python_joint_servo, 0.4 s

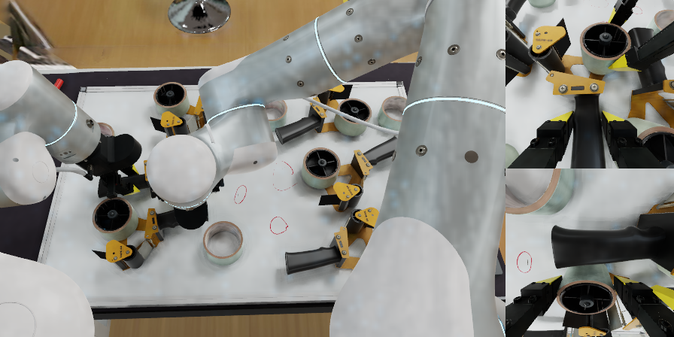R joints -138 27 10 113 -114 42 7, 600 116 52, 39 10 -92, -17 98 3, 83. L joints 112 62 50 113 50 73 -13, 631 244 57, 6 -30 -95, -99 -17 0, 41. Camera 156 -15 894, 51 -1 -86, -2 -100 0
right.servo_j([-2.414, 0.464, 0.178, 1.978, -1.992, 0.735, 0.118])
right.gripper.move(0.083)
left.servo_j([1.963, 1.081, 0.868, 1.972, 0.876, 1.272, -0.223])
left.gripper.move(0.041)

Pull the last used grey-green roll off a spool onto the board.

right.servo_j([-2.380, 0.565, 0.223, 2.043, -1.908, 0.689, 0.044])
right.gripper.move(0.048)
left.servo_j([1.961, 1.082, 0.870, 1.971, 0.876, 1.269, -0.221])
left.gripper.move(0.019)
